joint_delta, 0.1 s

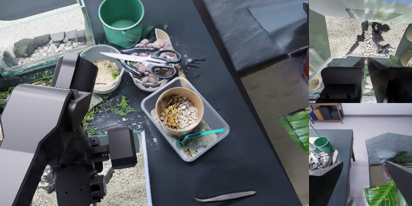R joints 1 70 73 -43 1 1, 355 -307 280, 77 0 -64, -1 -100 0, 86. L joints -29 100 84 -73 0 162, 282 156 119, 1 0 -100, 18 98 0, 4. Camera 90 96 718, 40 -15 -91, -35 -94 0

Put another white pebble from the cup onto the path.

L503502473530499522498
